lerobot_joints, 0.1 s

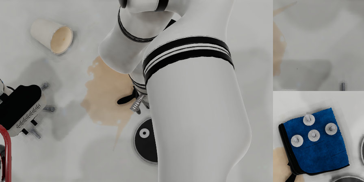R joints 96 98 -30 71 133 -23 -93, 326 -130 45, 5 -3 -100, -54 -84 0, 28. L joints -56 -93 151 70 -71 -62 76, 319 168 27, 0 0 -100, -76 66 0, 20. Camera -16 -213 871, 43 15 -89, 3 -99 -15
{"right_j1.pos": 96.3, "right_j2.pos": 98.1, "right_j3.pos": -30.3, "right_j4.pos": 71.1, "right_j5.pos": 132.9, "right_j6.pos": -23.1, "right_j7.pos": -93.1, "right_grip.pos": 45, "left_j1.pos": -55.8, "left_j2.pos": -93.4, "left_j3.pos": 151.5, "left_j4.pos": 70.0, "left_j5.pos": -71.1, "left_j6.pos": -62.2, "left_j7.pos": 75.9, "left_grip.pos": 32}

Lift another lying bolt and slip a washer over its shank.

{"right_j1.pos": 93.7, "right_j2.pos": 98.6, "right_j3.pos": -29.2, "right_j4.pos": 69.0, "right_j5.pos": 133.8, "right_j6.pos": -24.2, "right_j7.pos": -94.1, "right_grip.pos": 46, "left_j1.pos": -55.4, "left_j2.pos": -94.0, "left_j3.pos": 151.7, "left_j4.pos": 69.0, "left_j5.pos": -70.9, "left_j6.pos": -61.7, "left_j7.pos": 76.3, "left_grip.pos": 32}
